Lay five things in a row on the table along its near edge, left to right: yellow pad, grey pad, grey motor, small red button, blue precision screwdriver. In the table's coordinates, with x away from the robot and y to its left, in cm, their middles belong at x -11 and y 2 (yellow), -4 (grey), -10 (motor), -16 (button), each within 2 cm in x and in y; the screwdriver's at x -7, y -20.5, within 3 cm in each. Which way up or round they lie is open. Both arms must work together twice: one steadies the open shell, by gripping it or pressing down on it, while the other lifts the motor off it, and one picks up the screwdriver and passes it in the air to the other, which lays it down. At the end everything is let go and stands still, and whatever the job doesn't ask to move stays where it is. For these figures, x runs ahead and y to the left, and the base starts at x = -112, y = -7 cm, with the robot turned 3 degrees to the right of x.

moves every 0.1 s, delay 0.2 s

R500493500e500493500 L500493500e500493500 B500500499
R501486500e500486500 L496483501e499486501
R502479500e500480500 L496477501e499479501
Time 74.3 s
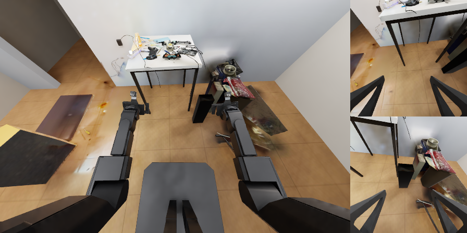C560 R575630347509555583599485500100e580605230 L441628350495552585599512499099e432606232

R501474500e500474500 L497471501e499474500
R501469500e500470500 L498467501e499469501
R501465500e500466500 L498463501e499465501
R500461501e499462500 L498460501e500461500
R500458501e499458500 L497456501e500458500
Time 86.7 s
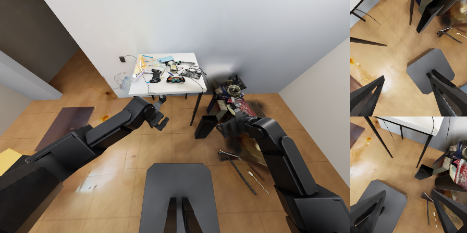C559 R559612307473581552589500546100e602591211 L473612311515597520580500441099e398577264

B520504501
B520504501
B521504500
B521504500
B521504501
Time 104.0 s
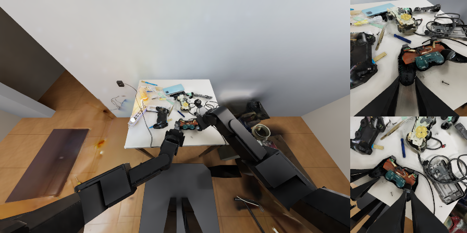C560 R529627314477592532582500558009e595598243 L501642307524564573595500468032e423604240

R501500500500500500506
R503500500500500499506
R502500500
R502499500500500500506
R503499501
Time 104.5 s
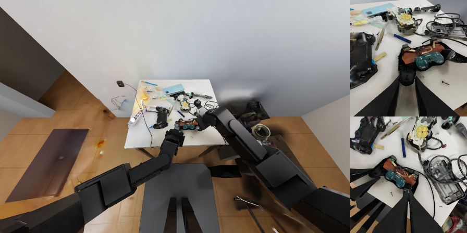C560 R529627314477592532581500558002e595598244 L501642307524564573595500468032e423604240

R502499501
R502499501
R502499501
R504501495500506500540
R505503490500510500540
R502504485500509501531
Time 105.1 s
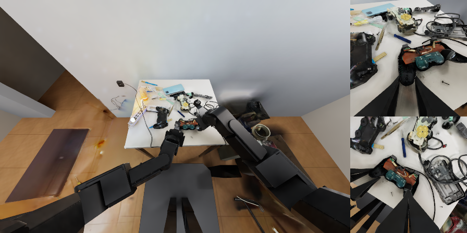C560 R529627314478592533582500557006e595598243 L501642307524564573595500468032e423604240

R497501489500505501511
R496498494500504502500e500499498
R497497495501506502500e502498500
R498500491501504500500
R501500491501504500500
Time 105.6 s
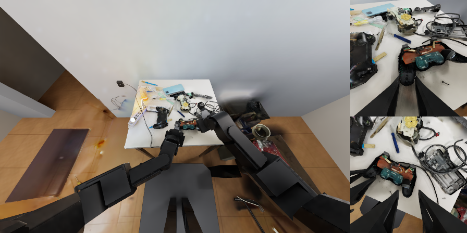C560 R532629311482592535590501544042e594599238 L501642307524564573595500468032e423604240

R502502489499505500500
R500502491499504500500
R498499496
R497498497e502498501
R496497498e502498502
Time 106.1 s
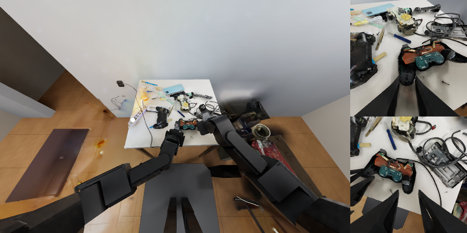C560 R533630308486592537593499537042e594600236 L501642307524564573595500468032e423604240

R496497498
R498497499
R498497500
R499498499
hold
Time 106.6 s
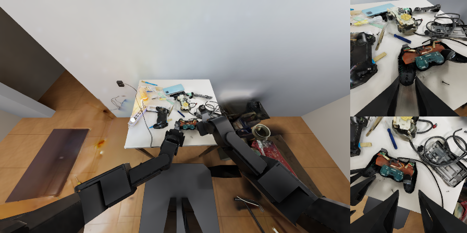C560 R532630307486592536593500536042e594600236 L501642307524564573595500468032e423604240

hold
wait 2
R500504501503505507500
R500508502505509513500
R503514497503511514495
R501515499504512515495
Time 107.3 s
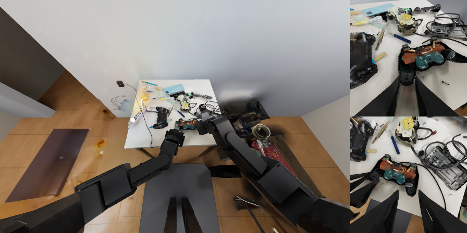C560 R531630309480589542594505534042e594600235 L501642307524564573595500468032e423604240

R500514502502508509494
R499516500497504502500
R499512504
R498510505
R497510506
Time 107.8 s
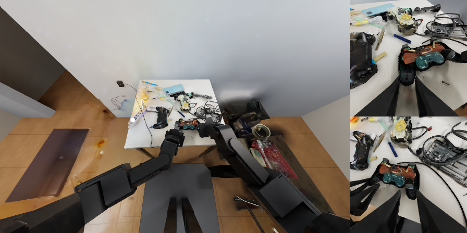C560 R531634308472583549595518524034e593602225 L501642307524564573595500468032e423604240

R497509506
R497507504
R498505504
R497503503
R497502503
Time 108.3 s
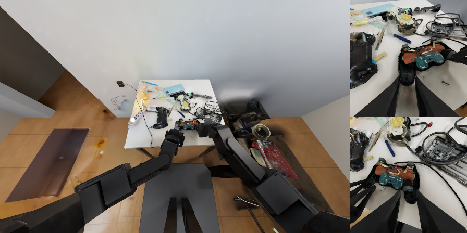C560 R531638310473583548596518523034e592602226 L501642307524564573595500468032e423604240

R498502502
R498502503
R499501502
hold
hold
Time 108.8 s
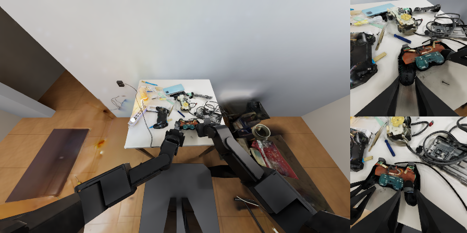C560 R531638310472583548596519523034e591602226 L501642307524564573595500468032e423604240

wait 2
R499502502
R498504503
R497506504
R498505502
R498504501
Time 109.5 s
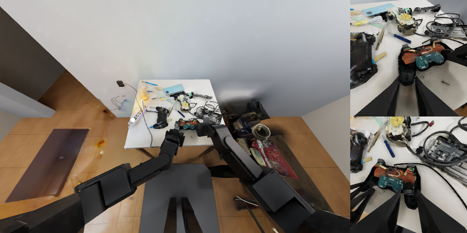C560 R530639311473583548596519522034e590603227 L501642307524564573595500468032e423604240

R499503500
R500503499
R500502499
R500502499
R500502498
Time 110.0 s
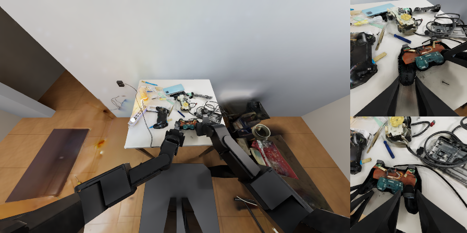C560 R529640312472583548596519522034e590603227 L501642307524564573595500468032e423604240

R500502498
R501502499
hold
R501501499
hold
R501501499
R501502499
R501503498
R502503498
R502503499500500500495
R501502499500500500495
R500500499500500500492
R500498499500499500492
R500497499500499500492
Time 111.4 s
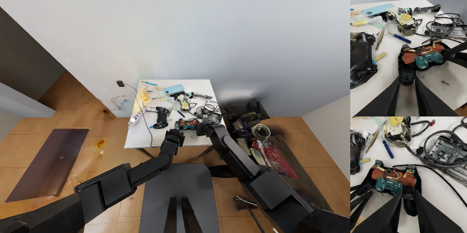C560 R530641312472583549596519522028e589603227 L501642307524564573595500468032e423604240

R500497500500500500492
R500497500500500500492
R500498500501500500493
R500498500501500500495
R500498500500500500495
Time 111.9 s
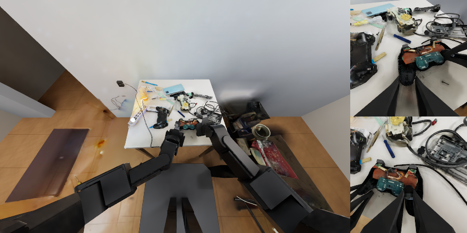C560 R529641312472583548595519523018e589603227 L501642307524564573595500468032e423604240

R500498500500500500506
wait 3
R500494500
R501489500
R501483500
R502478501
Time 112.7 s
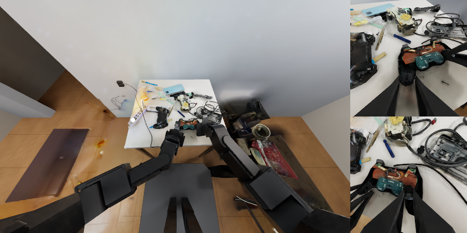C560 R529641312472583547596520522017e590603227 L501642307524564573595500468032e423604240

R508467498
R514458496
R511467500504500500500
R504483501504500500500
R499495500
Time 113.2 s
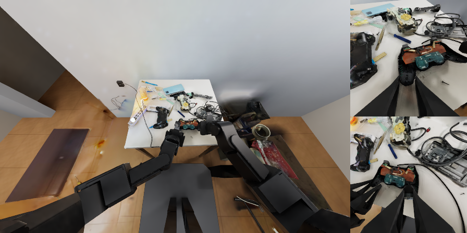C560 R532630310472584546596520522017e593602227 L501642307524564573595500468032e423604240

R499497499
R499496500
R499496500
R499497500
R499498500
hold
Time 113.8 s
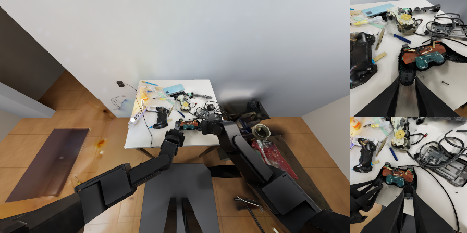C560 R533628310472583548596519522017e594601227 L501642307524564573595500468032e423604240

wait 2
R498501494494497496500 L500499500500500500522
R495502487488494492500 L500499500500500500522
R490500488487492492500 L500498500500500500515
R489497492488492492500
R491500491488493491500 L501487500
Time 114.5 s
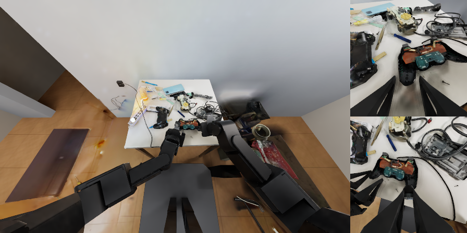C560 R533630304477591535596515525017e594601230 L501643307524564573595500468051e423604240

R491503490487493491500e512483548 L500476500
R491505492488493492500e526465572 L500462503504500497500
R502506496490491489500 L495455508507500497500
R510507499492494489500 L492458509507500498500
R501510495491494491500e503469549 L493467521500500499495
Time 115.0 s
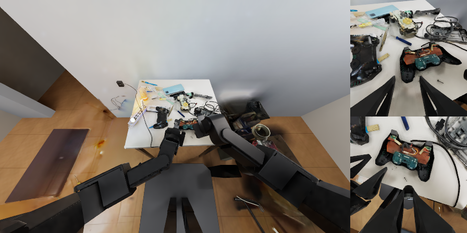C560 R526629298483598513594512533017e596596249 L500638306523565572595500470052e423604240

R500511494490494491500e497471546 L494474531494500501495
R505510500492495490500 L494474539494500502500
R508512502491496491500 L493475542496499501495
R506514499489496491500 L494482539494499501495e505490529
R506513503491496491500e488479531 L492486540494498503500e506489529
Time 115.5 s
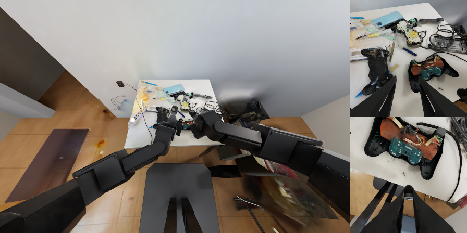C560 R527633295497600495591505542017e598580274 L496626316521571567595499470047e420599252

R503511505492496492500 L498488542493497502500
R501512504493496492500 L506489542491499503500
R500512502493497494500 L507490540492499503500
R502513504496499496500 L512493538491499503500
R503514505499501497500e492490513 L516499535488498504500
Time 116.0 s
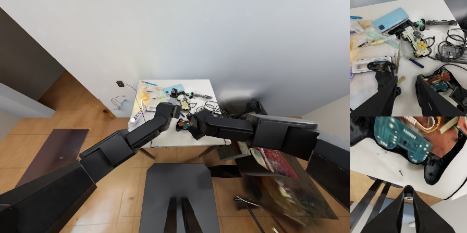C560 R528638293509598480588502548017e595574283 L495623331517581555596499472043e423594266

R502514502e492488514 L517498532491498503500
R503506505501499497500 L519498531491499503500
R501501505 L518503528488499504500
R501500504 L519501529490498504500
R501500504e494484515 L513497521495498502500
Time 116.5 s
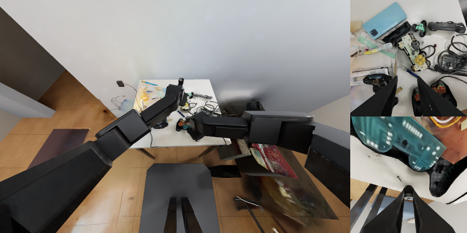C560 R529643293512596477587501549017e591571288 L502623347511592537596500473043e436586283

R501500504e493480518 L509500515495499502500e514480520
R503498507502499498500 L508503513493500502500e513478520
L507497519497500504500
R500501499e495488510 L512495514497500502500
Re494485513 L511499508496500501500
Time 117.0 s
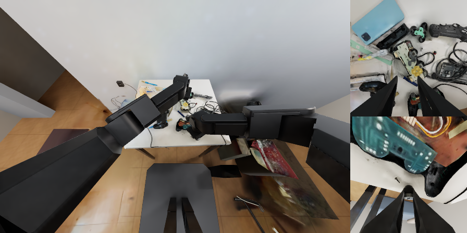C560 R529643294513597478587500549017e590567292 L507624356507596526597500475043e446578293

R502499502 L506499508497500501500
L505497509498500501500e507481513
L506496508498500501500e508479514
Re495488509 L503493512500501504500
Re494486510 L506496508
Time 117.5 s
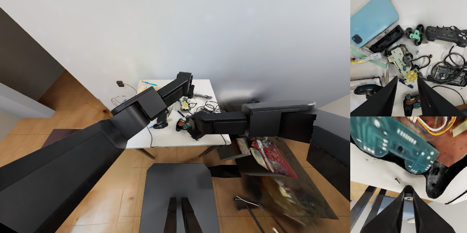C560 R529644294513596477587500549018e589564294 L511625359507598519597498476043e452572298

L506498503
R499499498 L504497501
L502496501
L503496501
L502496501
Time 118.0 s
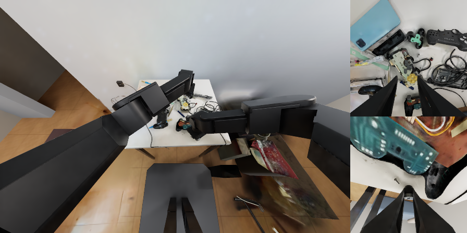C560 R529644294513596477587500549018e587562296 L512625361505598518597500476043e454569300

L502495502
L502496502
L502497501
L502499499
hold
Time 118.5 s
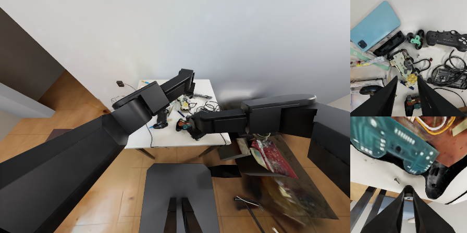C560 R529644294513596477588500548018e587561297 L512624362505598519597500476043e454568300

hold
hold
R500499500500500500524 L501507500500503500500
R500499500500500500524 L501513500500506500500
R500498500500500500515 L498516500499505501500
R499498501 L497515499499503501500
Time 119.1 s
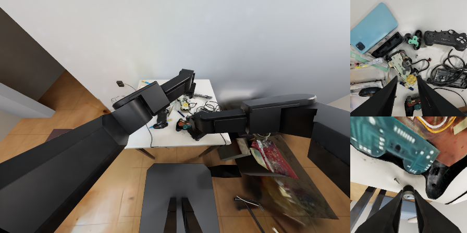C560 R529644294513596477587500548032e587561297 L514625362506598519596500472043e455568300

Re497493504 L497513498499502501500
Re497493505 L499511497e500497502
R500498503 L499511497e501496502
L495509502
L495506505
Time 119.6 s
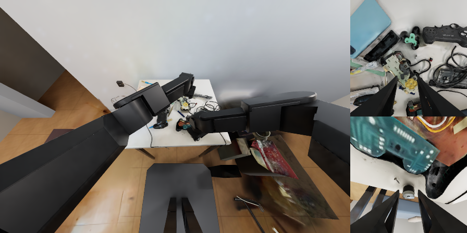C560 R529644294513596476588500548040e587560298 L514631361507598518594499467043e456568301

L498504503
hold
hold
hold
hold
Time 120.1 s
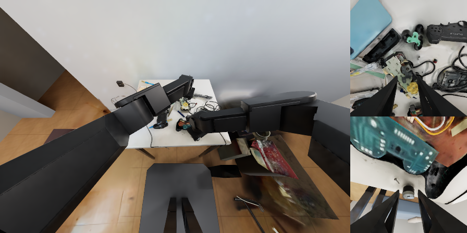C560 R529644294513596477587500548040e587560298 L513633362506598518594501467043e457568301

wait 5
L500503501
L500506501
L500506500
L500506499
L500507498
L500509498
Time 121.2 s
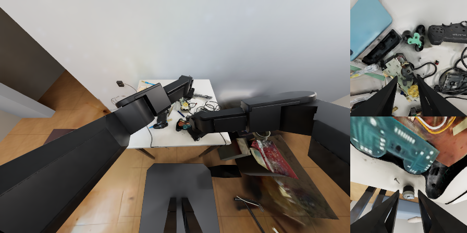C560 R529644294513596477587500548040e586560298 L513635363506598519594501467043e458567301

L501508497
L501506496
L501505496
L501505496499500500495
L500505495499500500495
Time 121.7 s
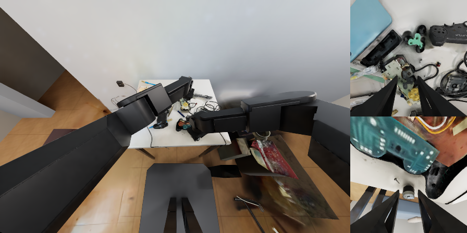C560 R529644294513596477587500548040e586560298 L513636364506598519594501467043e459567301

L500503496499500500492
L501503496499500500492
L501503497499500500492
L501503497499501500492
L499503497499500500492
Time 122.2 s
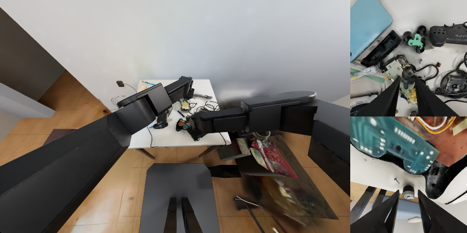C560 R529644294513596477587500548040e586560298 L513636364506598520594501467030e459567301

L498503498499500500492
L497503498499500500492
L497503498499499500495
L498502498500499500495
L498502498500500500506
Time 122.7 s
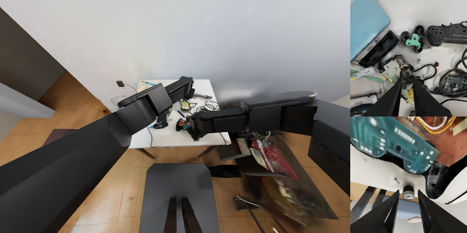C560 R529644294513596477587500548040e586560298 L514636363506598519594501466022e459567301

L499502498
L500502498
L500502498
L499502498
L499501498
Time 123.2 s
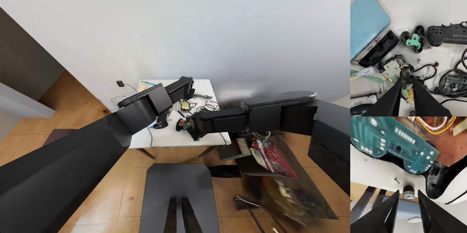C560 R529644294513596477587500548040e586560298 L514636363507598519594500466022e459567301

L500501498
L499501498
L499501499
L499501499
L499501499
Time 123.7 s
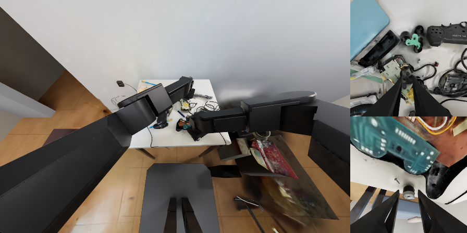C560 R529644294513596477587500548040e586560298 L514636363507598519594500466022e459568301

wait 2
R500488500 L499491499
R500477500 L499480499
R502470501505495505500 L497469500508502498500
R504470501510491509500 L498458504517504495500
R514476504509491508500 L493463492513507495500
R516481508507491506500 L490473479507509496500
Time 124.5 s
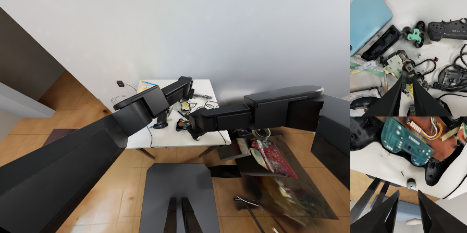C560 R527636294510598482585501552040e588555299 L512632361507597522595500467021e453570299

R515484513507492505500 L487478477506508498500
R517487516505491505500 L485480476505507499500
R520490520504490504500 L486481476504507499500
R524492524504492502500 L486481476504507499500
R526494529504492502500 L485484475504506499500
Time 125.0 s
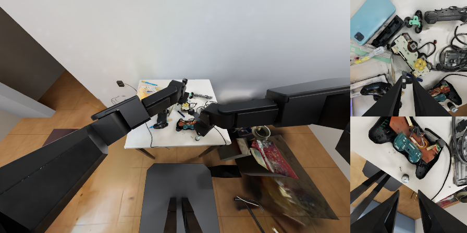C560 R532627298499600492573506568040e600546297 L504627348513596527591499458021e434575293

R528496533505492502500 L486484473504506499500
R531496536505494501500 L487485473504507499500e471490493
R531496535504493501495 L496487472504507499500e478490497
R530496535504493501495 L503487471503507500500
R532496535505494501500 L510487470503508499500
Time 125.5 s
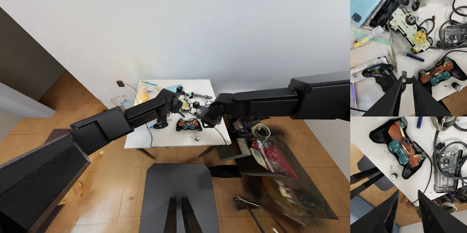C560 R539623309491599496556509583039e608537294 L495626332516595526587499451021e420577285

R528498535505493501500 L516492468503508498500
R525501535504493501500 L517494472503506499500
R521502535504493501500e502498499 L521494474502506499500e510499506
R517504537505493499500e495501504 L525493474503507499500e513498509
R508506538504493500500 L529492474504508498500
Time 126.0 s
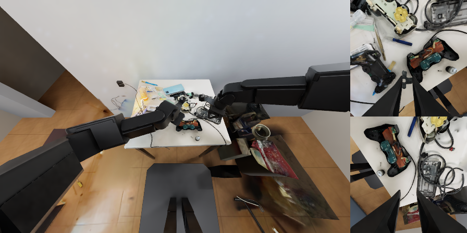C560 R546621321484599498537508593035e611531293 L498627316517595525583500444021e418580282

R503509536503491500500 L530490476504507497500
R498511538504490499500 L526500474500507500500
R498511541505491498500 L523508474498508502500e522500510
R497512538504492499500 L521509480499507502500e521498512
R496514537503491499500 L512514492498506504500
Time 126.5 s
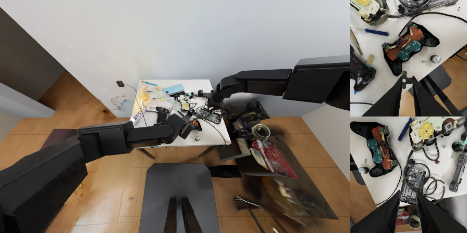C560 R545625336481598500517504598035e603532298 L508631300519596522577499436021e424583282

R499514537504491498500 L506517504498504504500
R499513536504493498500e467510513 L502518510499502505500
R503508523502497498500e480508507 L502510509500501504500e510491512
R504507521502500499500 L504504507e508491512
R503510515501497499500 L504499511503502500500
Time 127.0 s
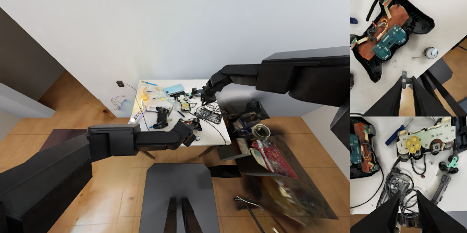C560 R539629350480598501496498600035e587534306 L511641293514598513572499431021e430584283

R500511515501497499500 L503496517504500500500
R501510512501498498500 L503495518504500500500
R506509510500499498500 L504495516504500499500
R507509508500499498500 L504495515504500499500
R506508508500499498500 L504495513503500500500e505490512
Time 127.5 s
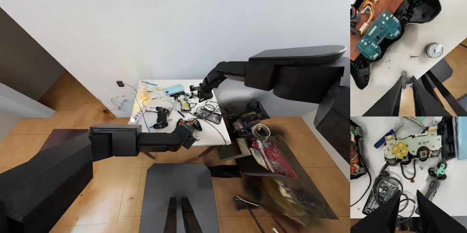C560 R536631358477597502490495599035e578536309 L511645291513599511571498430021e431585283

R504508506500499498500 L504495513503500500500e505489512
R505508507501499498500 L504494514504501500500
R506508505 L504494514504501500500
R508507502 L504494514504501500500
R508506500 L503494514504501500500
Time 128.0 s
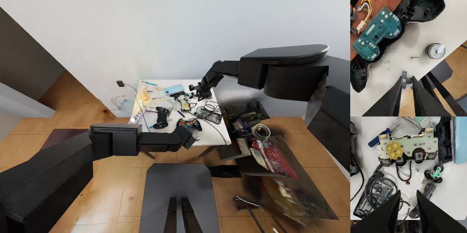C560 R535632361477597502485494599035e572536311 L511646291513598511572498430021e431584284

R508506499 L503494514504501500500
R508506498 L503494514504501500500
R508506498 L503494514504501500500
R505504498 L503494514504501500500
R505502500 L503494514504501500500
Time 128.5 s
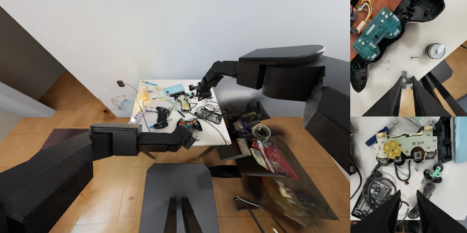C560 R535633361477597502486494599035e571537311 L511646291514598511572498430021e431584284

R504500501 L503494514504501500500
R503500501 L503494514504501500500
L503494514504501500500
L503494514504501500500
L503494514504501500500
